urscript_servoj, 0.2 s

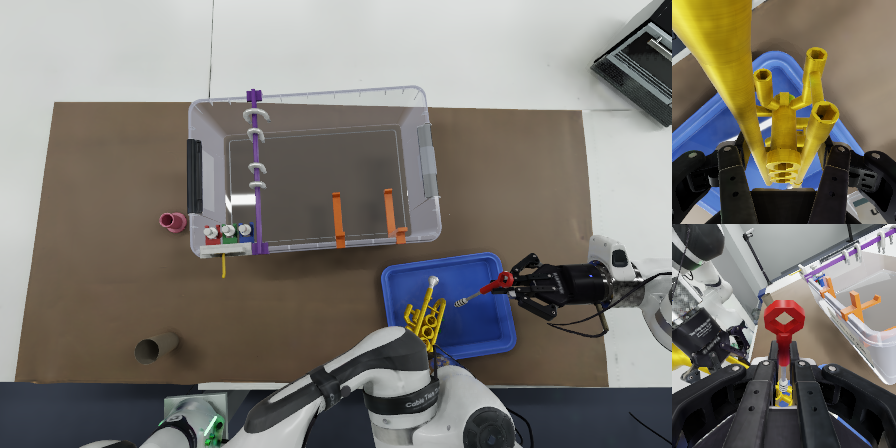R joints 16 -6 -40 -134 61 81 -107, 421 -320 267, -7 97 -21, 90 -3 -43, 12. L joints -32 24 -45 -97 19 115 131, 262 -191 146, 1 -2 -100, 50 86 -1, 57. Camera 460 4 891, 13 -1 -99, 1 -100 1
servoj([0.2787, -0.1119, -0.6988, -2.3321, 1.0690, 1.4083, -1.8666]) # right
rq_move(221) # right
servoj([-0.5629, 0.4175, -0.7883, -1.6871, 0.3361, 2.0056, 2.2913]) # left
rq_move(91) # left

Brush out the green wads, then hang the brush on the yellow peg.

rq_move(255) # right
servoj([-0.5816, 0.4415, -0.7770, -1.6665, 0.3936, 2.0370, 2.3349]) # left
rq_move(209) # left
